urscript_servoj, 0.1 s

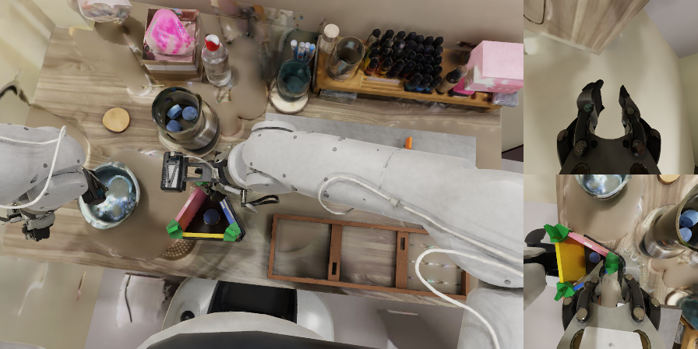R joints 23 -94 -42 -87 11 -17 17, 319 161 157, -12 54 -83, 99 14 -5, 22. L joints -57 -59 98 -124 -11 -7 -56, 164 464 201, -42 49 -77, -78 -62 3, 26. Camera 223 24 913, 17 3 -99, 18 -98 0
servoj([0.4100, -1.6402, -0.7388, -1.5198, 0.1943, -0.2931, 0.2955]) # right
rq_move(208) # right
servoj([-0.9953, -1.0312, 1.7060, -2.1686, -0.1916, -0.1264, -0.9764]) # left
rq_move(200) # left

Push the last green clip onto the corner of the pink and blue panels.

servoj([0.3992, -1.6470, -0.7436, -1.5060, 0.1901, -0.2956, 0.2916]) # right
rq_move(255) # right
rq_move(198) # left
